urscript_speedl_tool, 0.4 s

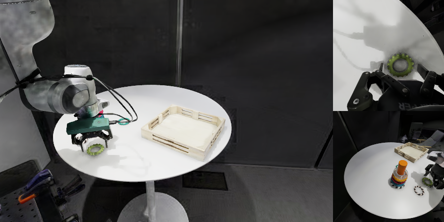R -290 511 600, 0 100 -1, -96 0 -26, 88. Camera 520, 0 48 88, 100 0 0

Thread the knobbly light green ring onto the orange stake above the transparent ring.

speedl(in_tool([0.000, 0.000, 0.000, 0.00, 0.00, 0.00]), a=5)
rq_move(0)
